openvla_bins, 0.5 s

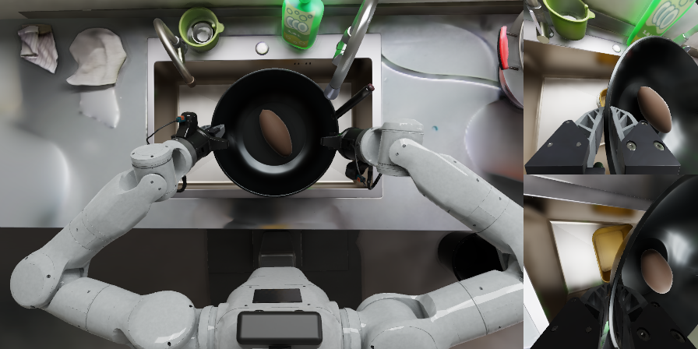R 172 -89 954, -36 -14 92, -93 -5 -37, 7. L -107 -117 963, 41 -45 79, 91 13 -40, 6. Camera 1243, -4 -1 -100

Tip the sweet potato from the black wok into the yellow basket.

131 96 136 187 123 125 0 131 98 125 187 123 126 0
